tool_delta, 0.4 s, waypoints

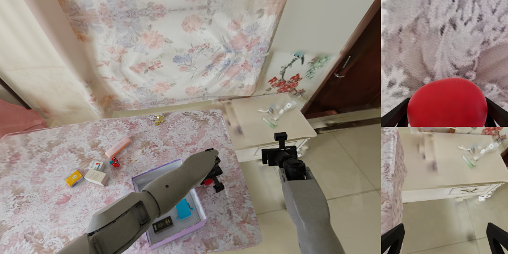R 364 739 423, 10 64 77, 99 -16 0, 89. L 73 913 367, 0 100 0, -90 0 -44, 74. Base. Camera 936, -1 80 60, 100 2 0

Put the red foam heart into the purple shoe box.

R500500500 L500500500500500500483 B500500500
